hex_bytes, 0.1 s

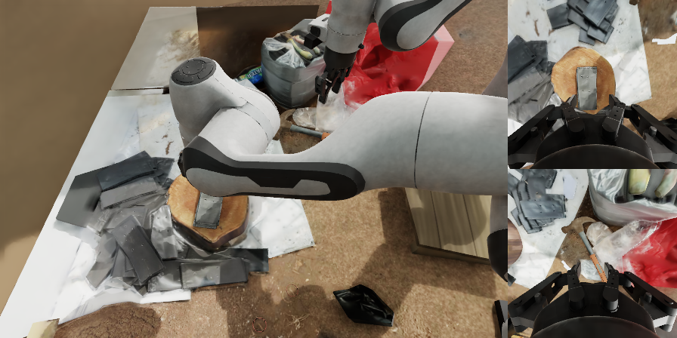R 207 621 660, 0 100 -1, 72 1 70, 49. L -91 646 388, 0 100 1, 99 1 -10, 68. Camera 806, 0 83 55, 100 0 0

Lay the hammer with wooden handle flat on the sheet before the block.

8127E285280080776F51479E8917C8800800800349
